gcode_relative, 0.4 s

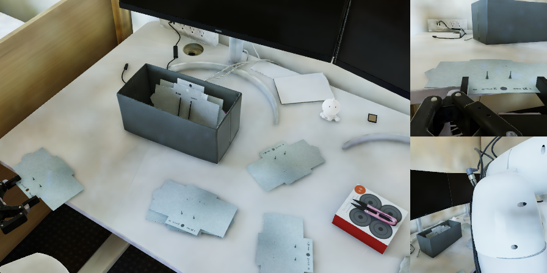R 366 308 7, 92 -40 1, -40 -92 0, 80. Camera -72 -336 915, 62 25 -74, 38 -93 0

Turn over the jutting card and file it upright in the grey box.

G91 G1 X15.6 Y-7.3 Z47.1 A4.0 B8.9 C0.6 S67.3
